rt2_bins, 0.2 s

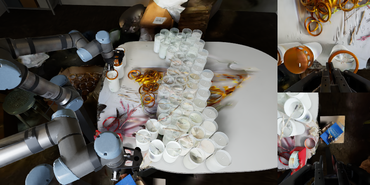R 362 -283 262, 0 0 -100, -20 -98 0, 28. L 340 374 180, 4 17 -98, -20 -96 -18, 8. Camera 428 -445 1040, 7 57 -82, 99 -12 0

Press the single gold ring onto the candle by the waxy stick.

0 128 128 128 128 128 128 172 127 127 124 117 130 128 255
